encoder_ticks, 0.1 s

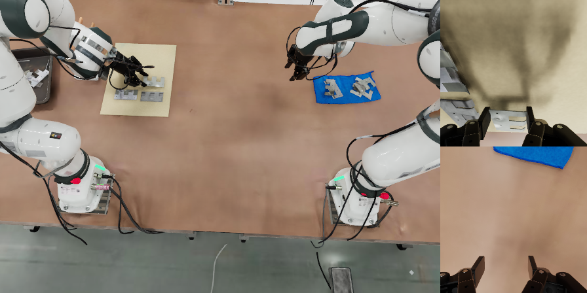R joints 17 6 8 -139 20 148 83, 443 -278 124, -2 22 -98, -96 -27 -3, 62. L joints -7 21 -3 -138 -70 144 -36, 446 357 25, 0 -59 -81, 100 1 -1, 52. Camera -285 1 1067, 37 0 -93, 4 -100 2
2246,2115,2141,467,2274,3737,2993,62,1968,2286,2017,475,1255,3683,1640,52

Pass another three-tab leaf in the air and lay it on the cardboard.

2239,2111,2135,473,2266,3733,2970,63,1975,2302,2008,491,1226,3679,1657,32
